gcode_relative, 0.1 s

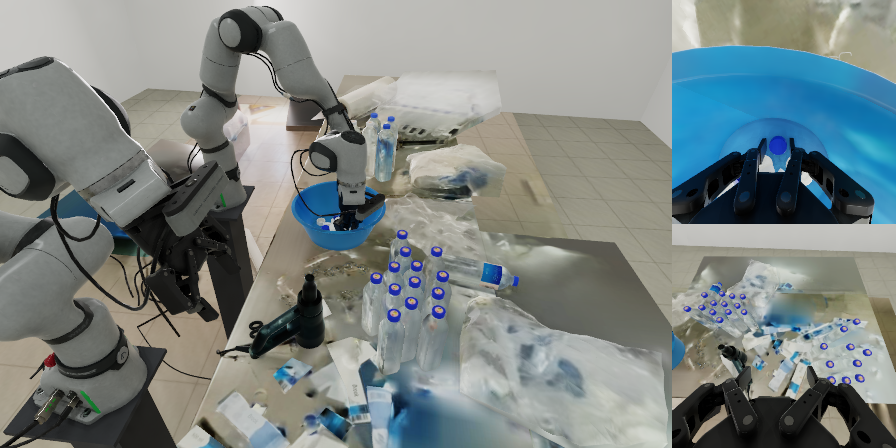R 349 -449 397, 48 -1 -88, -1 -100 1, 90. L 480 197 15, 0 0 -100, -57 -82 1, 41. Camera 552 -826 816, -9 80 -59, 99 11 0

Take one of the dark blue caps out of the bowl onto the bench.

T2 G91 G1 X0.2 Y-0.2 Z0.4 A0.0 B0.0 C0.0 S41.4
